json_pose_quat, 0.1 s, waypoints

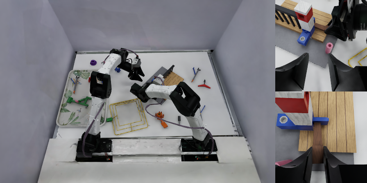R 355 -82 48, 69 -56 -47, -62 -78 2, 20. L 419 20 125, -29 -91 -31, -95 30 1, 39. Camera -173 54 959, 50 0 -87, -1 -100 0
{"right": {"position": [0.355, -0.082, 0.048], "rotation": [0.177, 0.810, -0.279, 0.484], "gripper": 0.020}, "left": {"position": [0.419, 0.020, 0.125], "rotation": [0.476, 0.482, -0.651, 0.343], "gripper": 0.039}}

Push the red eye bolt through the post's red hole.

{"right": {"position": [0.352, -0.078, 0.048], "rotation": [0.179, 0.814, -0.271, 0.482], "gripper": 0.000}, "left": {"rotation": [0.473, 0.481, -0.652, 0.347], "gripper": 0.040}}
